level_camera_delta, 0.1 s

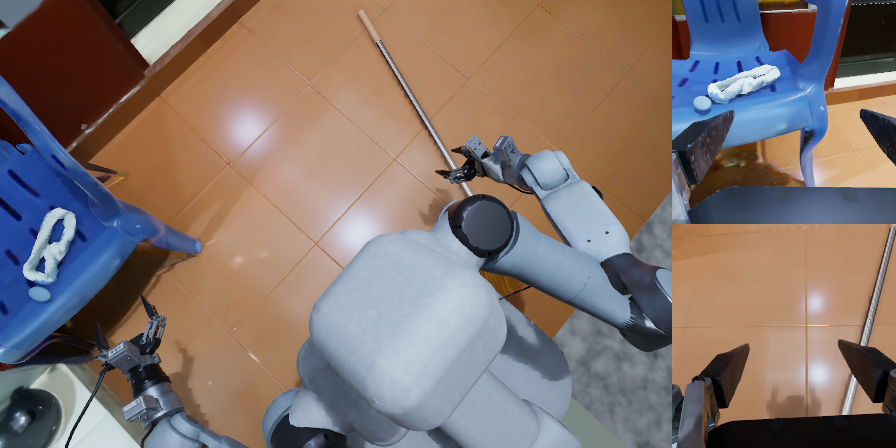R 302 1142 374, -55 77 34, 61 10 78, 80. L -445 898 -20, -54 25 81, 83 0 55, 101. Camera 1435, 0 99 17, 100 0 0

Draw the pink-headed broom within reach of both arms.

R552538480493508489494
